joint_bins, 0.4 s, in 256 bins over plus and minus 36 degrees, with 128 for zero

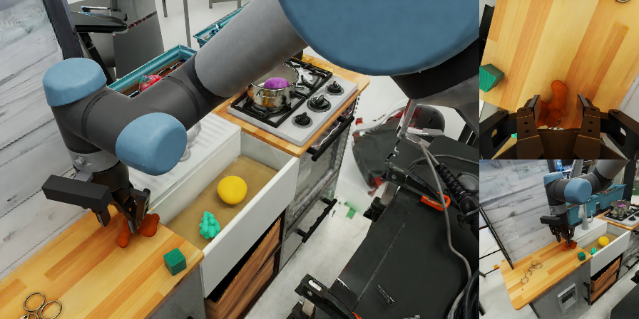R joints -175 -36 83 -137 -90 249, 696 200 65, -1 1 -100, 90 44 0, 46. Camera 241 406 660, 46 -54 -70, -76 -65 0

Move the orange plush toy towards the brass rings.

128 135 127 123 128 128 138
